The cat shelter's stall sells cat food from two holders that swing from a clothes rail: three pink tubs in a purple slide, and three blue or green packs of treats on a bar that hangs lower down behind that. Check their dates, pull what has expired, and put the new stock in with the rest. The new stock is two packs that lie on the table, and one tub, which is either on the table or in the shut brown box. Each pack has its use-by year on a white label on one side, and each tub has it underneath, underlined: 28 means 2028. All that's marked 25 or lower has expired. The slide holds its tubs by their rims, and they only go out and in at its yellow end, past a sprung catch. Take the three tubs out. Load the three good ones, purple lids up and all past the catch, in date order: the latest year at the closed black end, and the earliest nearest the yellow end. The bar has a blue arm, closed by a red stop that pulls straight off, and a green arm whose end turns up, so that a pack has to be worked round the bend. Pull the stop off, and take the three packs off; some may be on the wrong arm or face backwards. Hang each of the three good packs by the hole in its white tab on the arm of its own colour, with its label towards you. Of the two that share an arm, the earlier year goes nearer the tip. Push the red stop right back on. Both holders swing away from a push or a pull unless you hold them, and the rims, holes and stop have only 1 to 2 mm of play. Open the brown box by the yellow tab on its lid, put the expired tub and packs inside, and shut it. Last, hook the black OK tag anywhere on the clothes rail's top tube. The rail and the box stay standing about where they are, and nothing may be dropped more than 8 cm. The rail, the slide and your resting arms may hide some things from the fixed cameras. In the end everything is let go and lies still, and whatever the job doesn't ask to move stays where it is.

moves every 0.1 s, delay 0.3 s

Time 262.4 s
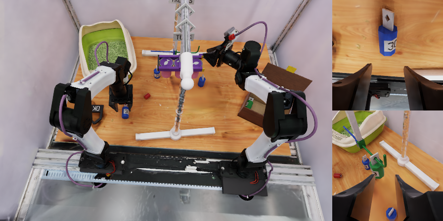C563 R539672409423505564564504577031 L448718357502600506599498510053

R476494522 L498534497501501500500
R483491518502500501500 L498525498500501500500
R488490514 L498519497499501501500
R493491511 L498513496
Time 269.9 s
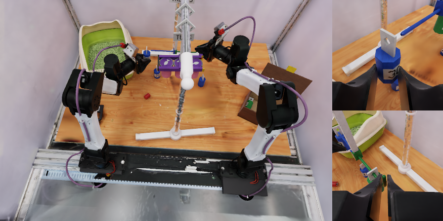C563 R530673417423505563563504577005 L477692417572496569569502428032

L503499500
L503499500
L503499500
L503500500
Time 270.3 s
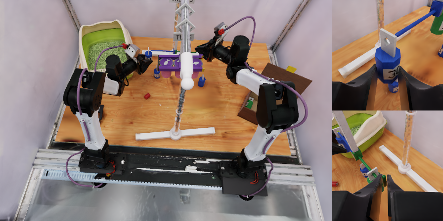C563 R530673417423505563563504577005 L478692417572496569569502428032

L502500499
hold
hold
hold
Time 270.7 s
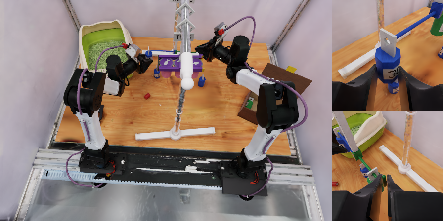C563 R530673417423505563563504577005 L479691417572495569569502428032

hold
hold
L500502499
L500502499
L501502499
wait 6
L501501501
L504500501500499500490
L506500501
L508499501
L509499501
